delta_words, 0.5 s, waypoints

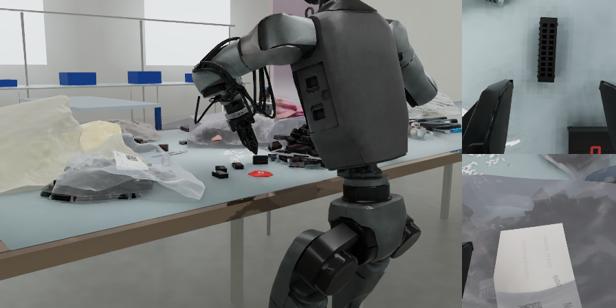R 278 58 1323, -71 60 38, 49 2 87, 82. L 54 201 1193, 38 92 6, 18 -1 -98, 47. Camera 242, 0 18 98, 100 0 0

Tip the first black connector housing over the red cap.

R right 0 tipaway 0 open 1 L right 16 up 1 away 10 tipaway 2 tipright 12 open 1
